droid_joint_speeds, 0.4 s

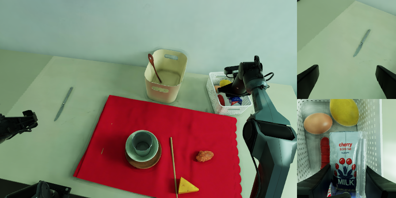R joints -1 138 -125 -11 67 -6, 545 -346 87, 27 -17 -95, 12 -97 21, 47. L joints 34 42 -31 0 37 0, 188 424 218, 62 41 -67, 56 -83 1, 99. Camera 5 -45 694, 59 11 -80, 18 -98 0

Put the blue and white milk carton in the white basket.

[-0.02, 0.09, 0.00, 0.02, -0.03, -0.02, 0.58, 0.00, 0.00, 0.00, 0.00, 0.00, 0.00, 0.00]
